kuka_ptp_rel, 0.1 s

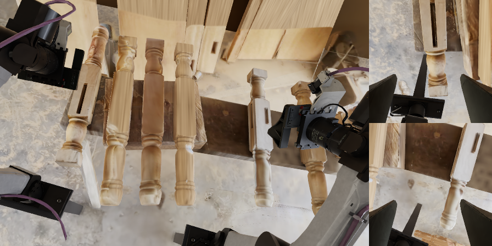R joints -11 88 121 -86 -24 -27, 302 -313 364, 62 30 -72, 42 -91 -1, 87. L joints -6 79 92 -75 -7 -12, 278 293 260, 47 7 -88, 14 -99 -1, 87. Camera -10 -15 850, 44 -8 -90, 25 -95 21

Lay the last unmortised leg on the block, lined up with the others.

R: GRIP(87.0)
L: PTP_REL {A1 2.23, A2 0.80, A3 1.71, A4 -1.30, A5 1.56, A6 2.39}
